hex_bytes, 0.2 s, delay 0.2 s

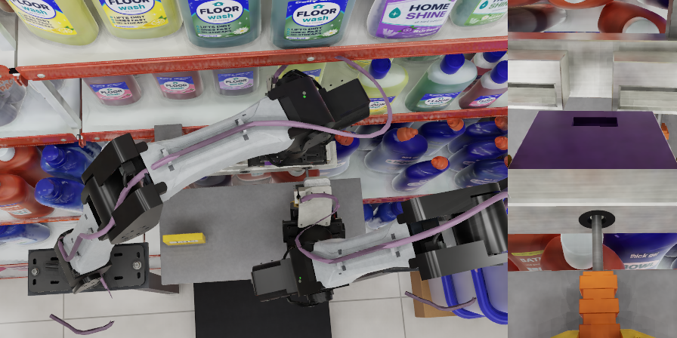R 95 1080 178, -1 67 74, 100 -5 6, 16. L 45 987 247, -7 100 5, 100 7 6, 68. Camera 1116, 0 98 22, 100 0 0

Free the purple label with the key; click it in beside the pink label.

7B280B7AB7FE7FF807FFF7FF6E88398007FB8076A4
